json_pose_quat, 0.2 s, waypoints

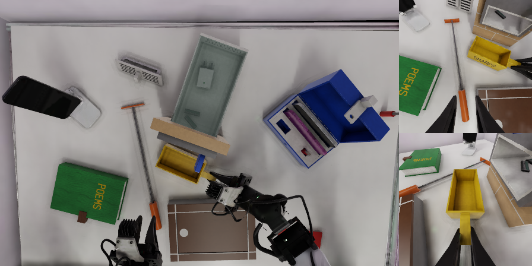R 365 -18 32, 32 78 -53, 92 -40 -3, 16. L 277 150 108, 63 -4 -78, 1 -100 6, 31. Camera 537 8 599, -8 2 -100, 0 -100 -2
{"right": {"position": [0.365, -0.018, 0.032], "rotation": [0.276, -0.737, -0.473, -0.395], "gripper": 0.016}, "left": {"position": [0.277, 0.150, 0.108], "rotation": [0.026, 0.943, 0.015, 0.332], "gripper": 0.031}}

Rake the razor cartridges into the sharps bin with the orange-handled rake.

{"right": {"position": [0.399, -0.027, 0.036], "rotation": [0.260, -0.743, -0.452, -0.419], "gripper": 0.000}, "left": {"position": [0.250, 0.153, 0.080], "rotation": [-0.030, 0.944, 0.087, 0.315]}}
